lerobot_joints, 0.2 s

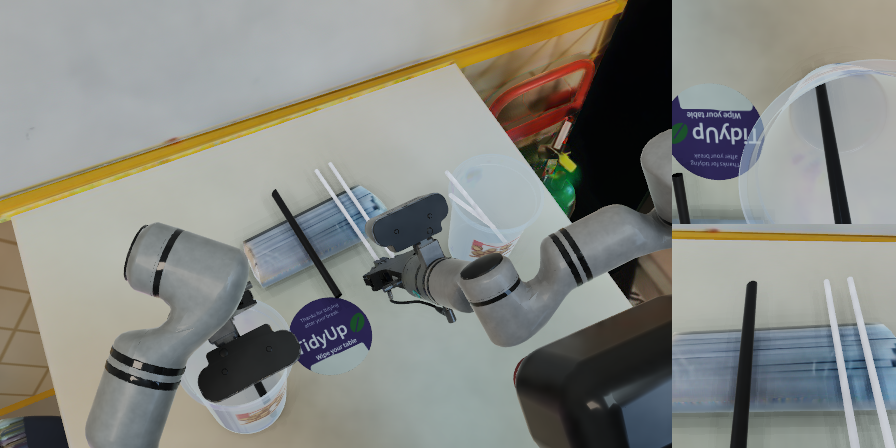R joints 69 106 -157 -81 -155 -67 -84, 437 -36 48, 61 5 -79, 9 -100 0, 5. L joints -44 -88 96 98 128 102 -46, 401 205 162, 30 -8 -95, -4 99 -10, 10. Camera 7 233 973, 48 -22 -85, -41 -91 0
{"right_j1.pos": 68.7, "right_j2.pos": 105.7, "right_j3.pos": -157.3, "right_j4.pos": -80.5, "right_j5.pos": -155.5, "right_j6.pos": -67.3, "right_j7.pos": -83.8, "right_grip.pos": 8, "left_j1.pos": -43.9, "left_j2.pos": -88.5, "left_j3.pos": 96.1, "left_j4.pos": 97.6, "left_j5.pos": 128.3, "left_j6.pos": 102.3, "left_j7.pos": -46.1, "left_grip.pos": 16}

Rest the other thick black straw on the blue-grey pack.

{"right_j1.pos": 68.8, "right_j2.pos": 105.7, "right_j3.pos": -157.2, "right_j4.pos": -80.7, "right_j5.pos": -155.3, "right_j6.pos": -67.4, "right_j7.pos": -83.9, "right_grip.pos": 3, "left_j1.pos": -43.9, "left_j2.pos": -88.5, "left_j3.pos": 96.1, "left_j4.pos": 97.5, "left_j5.pos": 128.3, "left_j6.pos": 102.3, "left_j7.pos": -46.1, "left_grip.pos": 10}
